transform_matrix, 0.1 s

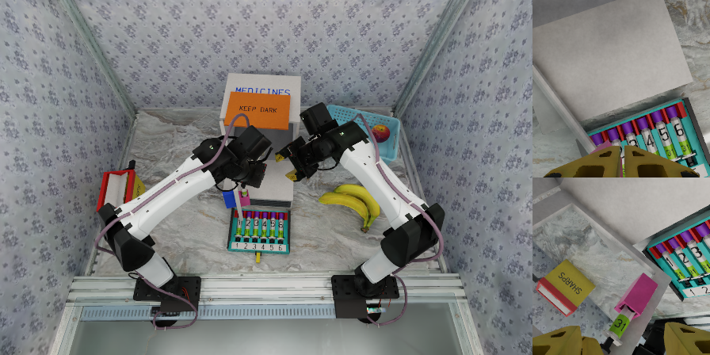R 288 -55 267, 15 57 -80, -65 -56 -52, 43. L 269 36 260, 42 -21 -88, -39 -92 3, 0. Camera -161 -1 978, 50 0 -86, -1 -100 0
right matrix: 0.746 -0.647 0.154 0.288 -0.601 -0.555 0.575 -0.055 -0.286 -0.522 -0.803 0.267; gripper: 0.043
left matrix: 0.819 -0.392 0.419 0.269 -0.333 -0.919 -0.210 0.036 0.467 0.032 -0.884 0.260; gripper: 0.000

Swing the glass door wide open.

right matrix: 0.856 -0.306 0.417 0.315 -0.491 -0.736 0.467 -0.048 0.164 -0.604 -0.780 0.295; gripper: 0.047
left matrix: 0.825 -0.323 0.464 0.253 -0.280 -0.946 -0.160 0.097 0.491 0.002 -0.871 0.263
